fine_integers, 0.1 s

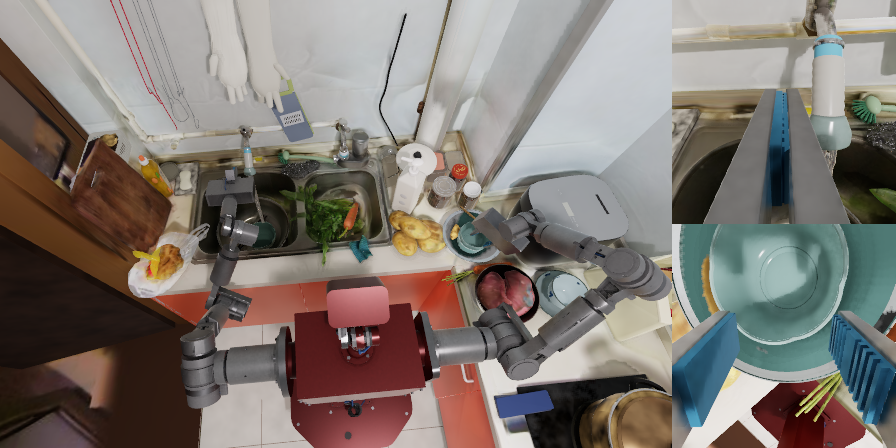R 358 -464 322, 29 6 -96, -72 -65 -26, 48. L 656 348 397, 93 6 -36, 4 -100 -6, 0. Camera -123 44 1408, 47 -3 -88, -8 -100 -1
35775,-46400,32191,-26821,12180,-3587,4811,65615,34838,39705,-25301,-68,-17371,0

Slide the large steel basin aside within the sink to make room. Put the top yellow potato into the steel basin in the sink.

36837,-43974,32552,-28089,8186,-5786,5776,61034,37538,36011,-26407,-77,-14298,0
